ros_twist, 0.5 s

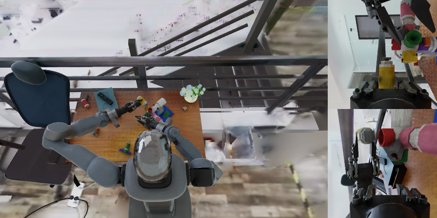R 418 136 184, 52 78 -34, -25 -24 -94, 44. L 536 105 216, 48 -88 1, 3 0 -100, 34. Camera -157 -35 1370, 48 -1 -88, -2 -100 0

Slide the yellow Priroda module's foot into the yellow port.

right_twist: {linear: {x: 0.000, y: 0.000, z: 0.000}, angular: {x: 0.00, y: 0.00, z: 0.00}}
right_gripper: {position: 0.045}
left_twist: {linear: {x: -0.001, y: -0.001, z: -0.028}, angular: {x: -0.01, y: -0.01, z: -0.01}}
left_gripper: {position: 0.000}
